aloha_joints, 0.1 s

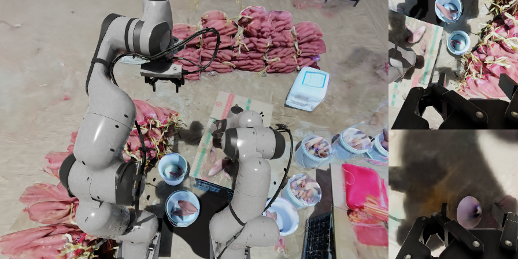R joints -2 36 0 -118 3 153 -31, 583 -242 331, -1 2 -100, -43 90 2, 80. L joints -4 -2 -10 -78 -2 71 -15, 473 99 918, -8 0 -100, 0 100 0, 89. Camera -106 -26 1547, 54 0 -84, 4 -100 2
[-0.069, -0.036, -0.175, -1.365, -0.026, 1.248, -0.268, 1.00, -0.032, 0.633, -0.001, -2.053, 0.046, 2.677, -0.542, 0.90]

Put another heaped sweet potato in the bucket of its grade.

[-0.069, -0.036, -0.175, -1.365, -0.026, 1.248, -0.268, 1.00, -0.005, 0.638, -0.019, -2.058, 0.037, 2.715, -0.505, 0.44]
